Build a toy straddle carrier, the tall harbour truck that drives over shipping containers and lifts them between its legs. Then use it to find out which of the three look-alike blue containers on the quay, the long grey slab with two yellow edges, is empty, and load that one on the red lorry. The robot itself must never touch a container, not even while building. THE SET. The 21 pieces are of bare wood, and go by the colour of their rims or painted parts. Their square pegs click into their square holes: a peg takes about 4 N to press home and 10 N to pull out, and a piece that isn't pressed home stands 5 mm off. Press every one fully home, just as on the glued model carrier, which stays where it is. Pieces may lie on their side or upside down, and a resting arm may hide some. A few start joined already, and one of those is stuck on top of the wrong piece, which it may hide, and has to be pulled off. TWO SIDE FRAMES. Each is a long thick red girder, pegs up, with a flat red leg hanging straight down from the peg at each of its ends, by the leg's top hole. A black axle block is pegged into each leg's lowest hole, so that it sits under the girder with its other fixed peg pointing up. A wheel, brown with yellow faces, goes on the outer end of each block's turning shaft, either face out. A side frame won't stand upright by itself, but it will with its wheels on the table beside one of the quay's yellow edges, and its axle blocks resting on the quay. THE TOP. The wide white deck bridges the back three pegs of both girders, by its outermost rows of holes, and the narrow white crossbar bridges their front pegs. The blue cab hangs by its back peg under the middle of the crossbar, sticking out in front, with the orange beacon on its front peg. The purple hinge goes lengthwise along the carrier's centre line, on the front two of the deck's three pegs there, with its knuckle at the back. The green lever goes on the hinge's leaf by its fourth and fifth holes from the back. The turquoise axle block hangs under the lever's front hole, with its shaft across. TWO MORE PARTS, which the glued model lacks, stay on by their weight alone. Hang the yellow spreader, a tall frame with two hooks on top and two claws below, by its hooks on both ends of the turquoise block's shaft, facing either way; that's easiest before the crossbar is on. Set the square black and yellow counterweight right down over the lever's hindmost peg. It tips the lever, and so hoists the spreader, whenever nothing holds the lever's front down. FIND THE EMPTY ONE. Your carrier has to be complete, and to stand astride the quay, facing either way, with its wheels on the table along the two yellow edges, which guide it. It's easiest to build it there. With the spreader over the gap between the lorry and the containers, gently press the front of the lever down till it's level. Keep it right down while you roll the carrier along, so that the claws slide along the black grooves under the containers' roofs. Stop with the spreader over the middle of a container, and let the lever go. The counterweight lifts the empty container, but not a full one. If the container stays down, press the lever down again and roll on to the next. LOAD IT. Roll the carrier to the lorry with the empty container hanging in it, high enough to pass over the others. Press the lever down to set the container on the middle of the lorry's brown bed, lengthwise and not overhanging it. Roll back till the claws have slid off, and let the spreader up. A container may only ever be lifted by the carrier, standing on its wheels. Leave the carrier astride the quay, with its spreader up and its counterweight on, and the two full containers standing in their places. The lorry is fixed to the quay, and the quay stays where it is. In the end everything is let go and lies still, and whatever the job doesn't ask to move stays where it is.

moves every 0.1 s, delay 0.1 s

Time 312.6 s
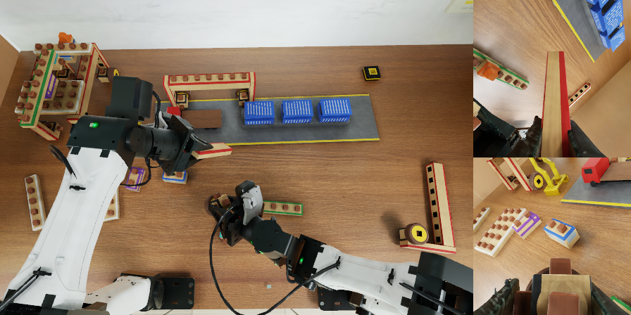C569 R487665287428532562568549554042 L484640309568571520541441569015

R523499529491524520490 L508506496479481483490
R518493530493521520490 L507507496479482484490
R513489531495518520490 L506507495479483484490
R510487532497513514490 L506506496480485485490
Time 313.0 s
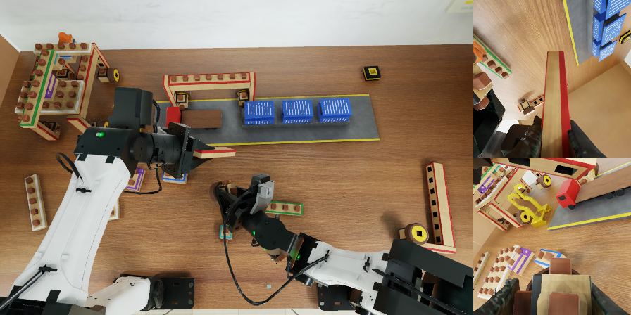C569 R491664295437523574565567535042 L485644309573565522518451585015

R506485532498509509490 L505505496481487486490
R501483523500505506490 L505503496484490487490
R498486513501502505490 L505502497486491488490
R498490506501500503490 L505496499492495491490
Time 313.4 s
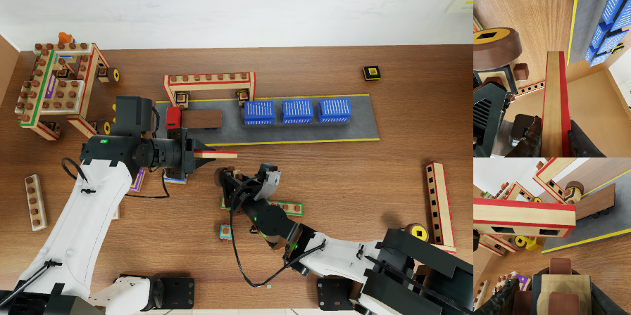C569 R493662303443521579563572527042 L485647310577560522501464593015

R499491506501500503490 L505490500496497494490
R499490506501501503490 L504490501499499495490
R499491506501501503490 L503491501500500496490
R499491504501501503490 L503491500500501497490
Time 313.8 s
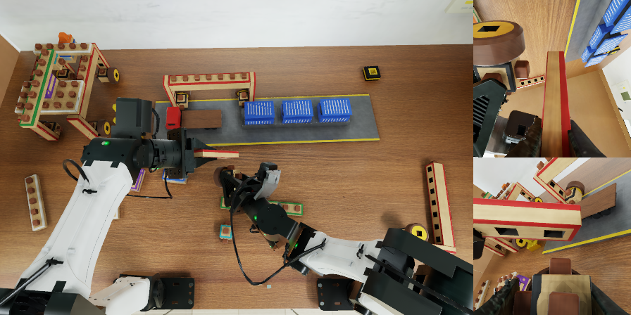C569 R493662303442521579563573527042 L486647310578558523495469595015

R499494503 L503492499
R500495502 L503492499
R500496501 L503492499
R500497500 L503492500
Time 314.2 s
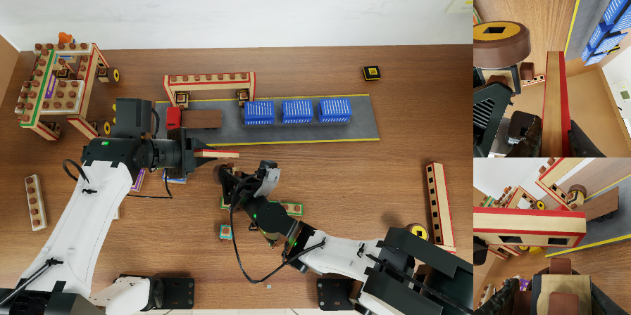C569 R493661304443520580562574526042 L486647310579557523495469595015

R500497500 L502493501
R500497500 L501493502
R500497500 L501496501
R500497500 L501498501
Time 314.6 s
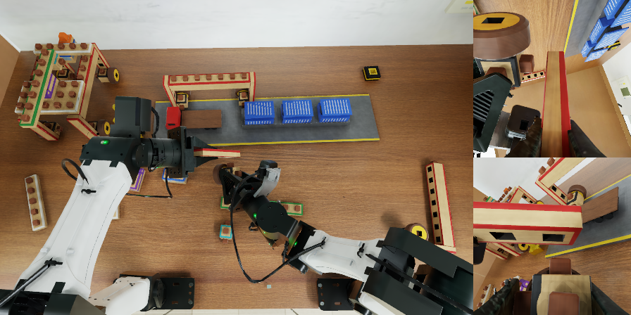C569 R493661304443519580562574526042 L487645310580556522495469595015

R500497500
R500497500
R500498500
hold
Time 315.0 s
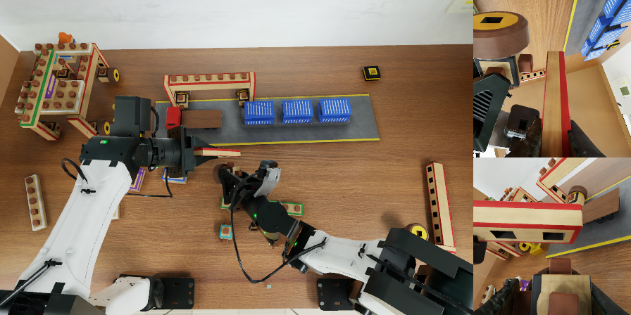C569 R493660304443519580562574527042 L487645310580556522495469595015

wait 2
R500498501
R500497502501501501490
R501496503
R501496504501501502490
R502496504
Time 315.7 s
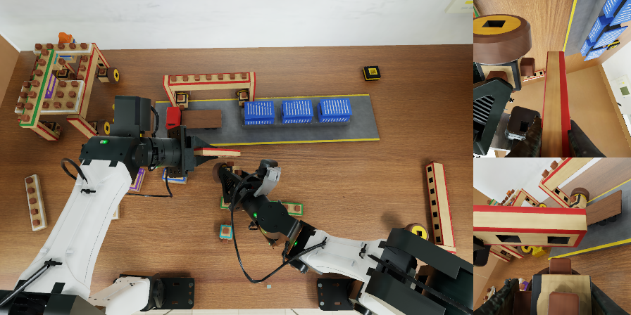C569 R493659305443518580561575527042 L487645310580556522495469595015

R501496504501502502490
R501497502
R500498501
hold
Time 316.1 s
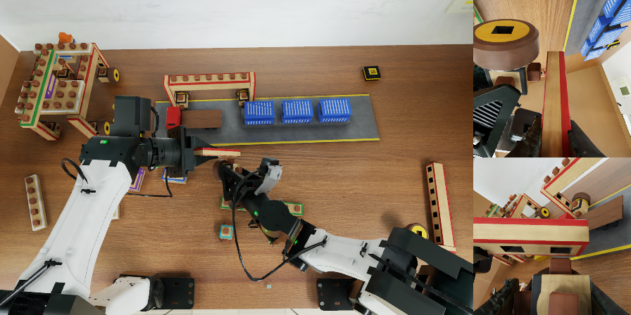C569 R493658306443516581560575527042 L487645310580556522495469595015

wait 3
R501499502
R502498504500502501490
R501498504
R501499504
R502500504
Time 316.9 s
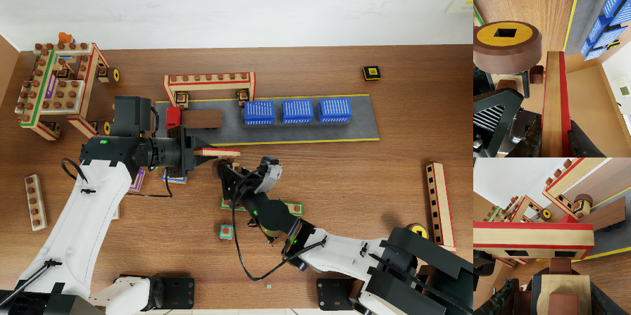C569 R492657306443515581559576527042 L487645310580556522495469595015

R503502504
R503502504
R502502504
R502502504
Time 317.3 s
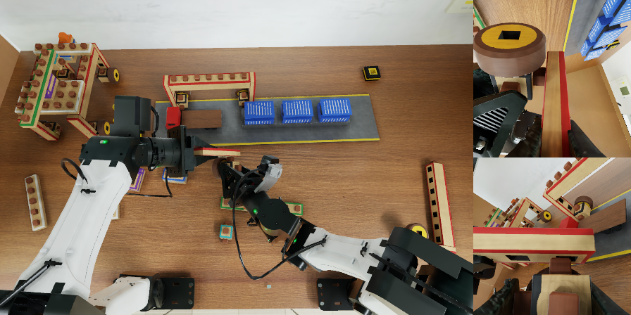C569 R493656307444514581558577527042 L487645310580556523495468595015

R501502504
R501502504
R501503504
R501503503
R501503503 L500501499
R502503503 L500501499
R501503503
R502503503
R502502503
R502502503
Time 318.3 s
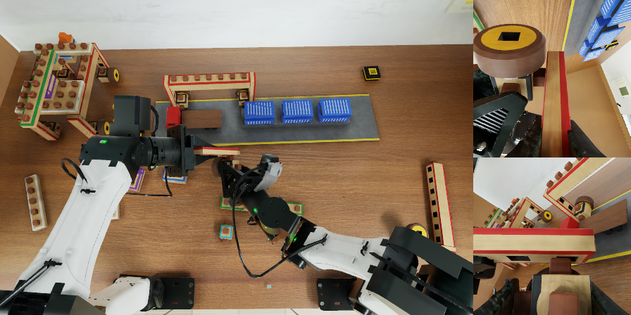C569 R492656307443515581558577527042 L486645310579556523495468595015

R502502502
R502502502
R502502502
R502501502
hold
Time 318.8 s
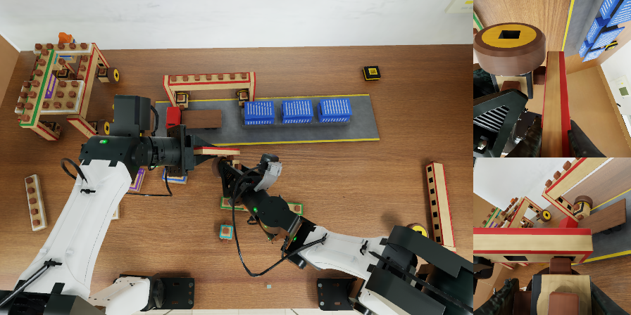C569 R493657308443515581559576527042 L486645310579556523495468595015

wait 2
R504500504501502499490 L501501497
R508499506501504499490 L501502496498500499490
R509500507501505499490 L501503495
R509502504501505498490 L500504495
R510504504500505497490 L500504496
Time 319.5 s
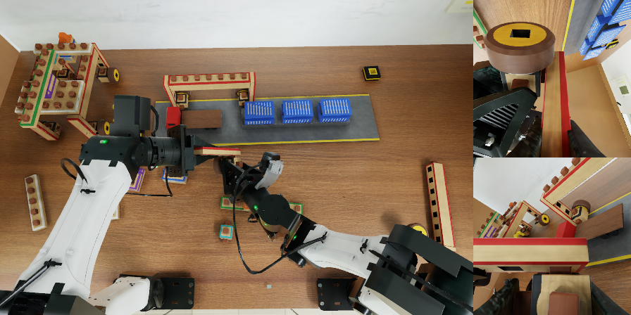C569 R493656309445515582559577526043 L487644310580556523495468595015

R511505504500505497490 L499504496
R512506505500506497490 L499504496
R513507505500506497490 L499504496
R514508506500507496490 L499504496
R516509506500508496490 L499503497
R512507504500506497490 L500503497
R508504502500504497490 L500503497
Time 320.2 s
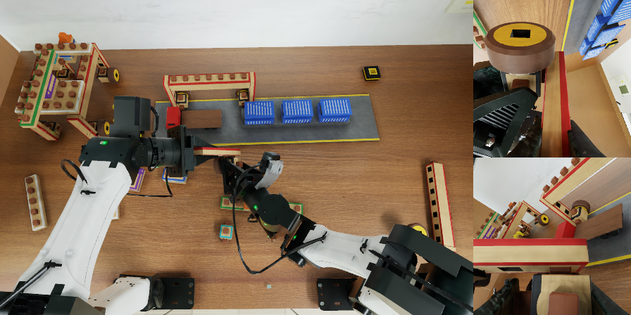C569 R493656309445515582559576526043 L487645310580555523495468595015

R504503500500502498490 L500501499
R500502497500499499490 L499500501500500500490
R500502497 L499499502
R501502497
R501502497
R501502497
R501502497
R501502497
R501502497
R501502497
R501502497
R501502498
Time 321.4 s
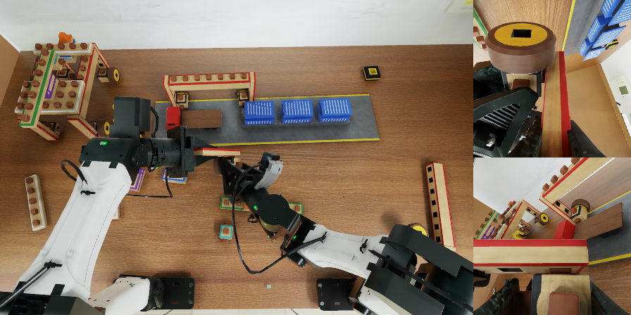C569 R493657309445515582559576526042 L486645310580556523495468595015

R501502498
R501502498 L501499502
R501501499 L501499502
R501501499 L501499502
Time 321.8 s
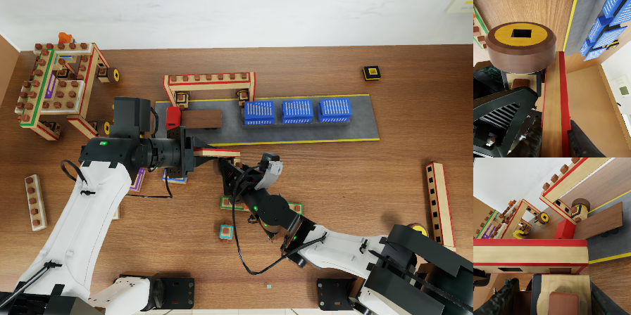C569 R493657309445515582559576526042 L486645310580556523495469595015

L500499502
L500499502
L500499502
L500498502
L500498502
R504494506501501500490 L502502495498501500490
R506487513501503501490 L505507489494502499490
R510482518503506502490 L506511484490502498490
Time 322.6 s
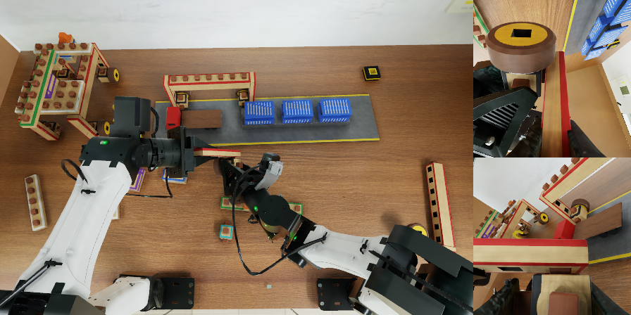C569 R494657308444516582560576526042 L487645310580555522495469595015

R514476524505509504490 L507514479487502498490
R516473526506512505490 L508516476486503498490
R518470529507514506490 L509518473484503497490
R518470529507514506490 L509517473484503497490
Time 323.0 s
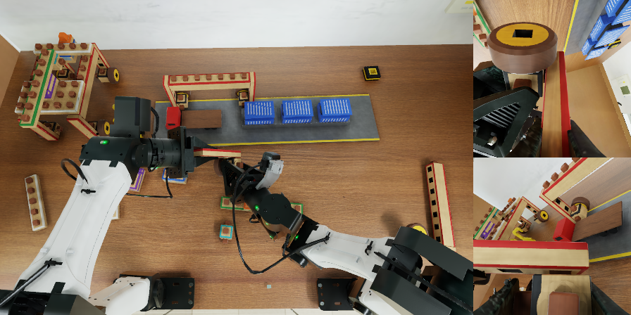C569 R494657308444516581560575527042 L487645309581555522495470595015

R518470528506514506490 L509517474484503497490
R518470528506514506490 L509517474484503497490
R518470528507514506490 L509517474484503497490
R512479521504509504490 L506512483490502498490
R505489513502504502490 L503507492495501499490
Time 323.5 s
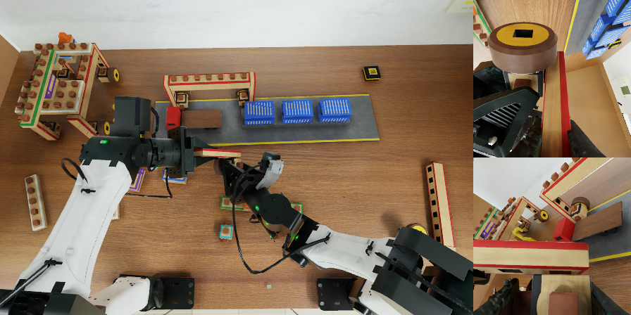C569 R494657308444517581560575527042 L487645309581555521495470595015

R501494508501502501490 L501504496498500500490
R498500503499499500490 L499501501501499501490
R499499504
R499499504
R499499504 L499502499
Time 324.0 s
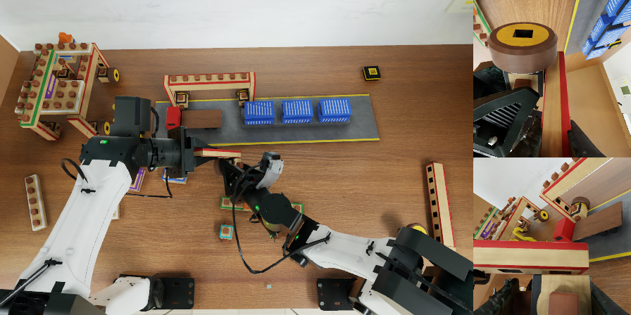C569 R494657308443517581560575527042 L487645309580555521495470595015

R499498505 L500502499
R499498505 L500502498
R499498505 L500501498
R500497505 L500501498
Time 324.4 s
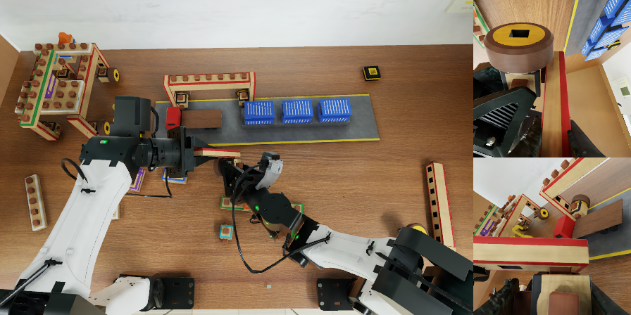C569 R493657308443517580560575527042 L487645310580556522495470595015

R500497505 L500501498
R500497504 L501501498
R500497504 L501501497
R500497503 L501501497
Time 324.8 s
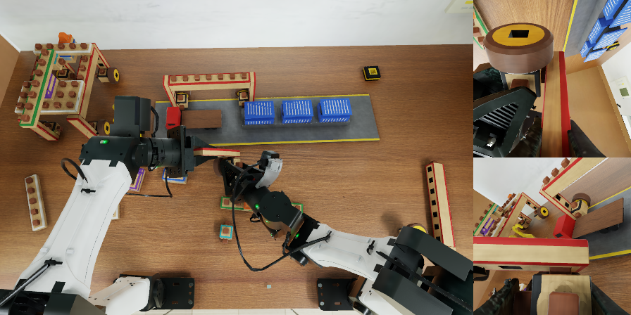C569 R493657309442518579560575527042 L486645310580556523495470595015

R500497503 L501501497
R500498502 L501501497
R500498501 L501502497
R500499501 L501502498
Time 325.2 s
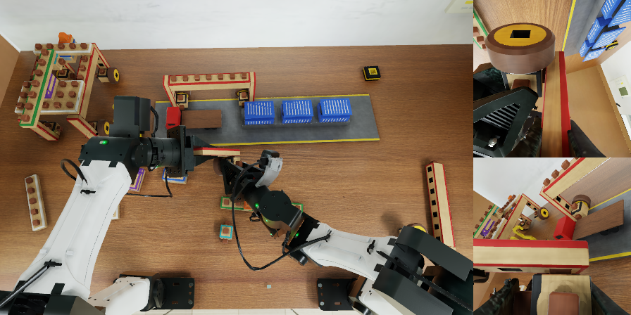C569 R493657309442518580560575527042 L486645310580556523494469595015

L501501498
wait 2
R505492508502504502490 L502504493496501499490
R509484516504507503490 L504508488492502498490
R514476522506511505490 L507512481488502498490
R520469528508515506490 L509516474484503497490
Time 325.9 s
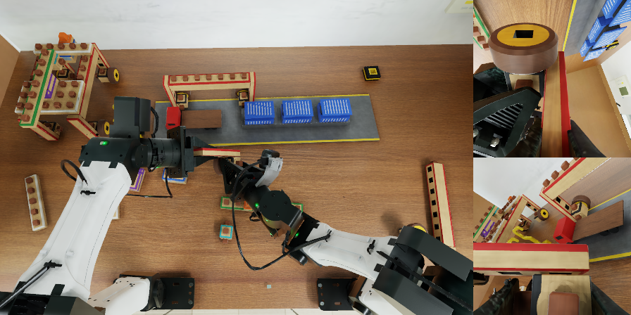C569 R493656309442517580560576527042 L486645310580556523494469595015

R523464531509517507490 L510518470481504496490
R527460535510519508490 L512520467479504496490
R526460534510519508490 L511518468480504496490
R526460534510520508490 L511518469480504496490
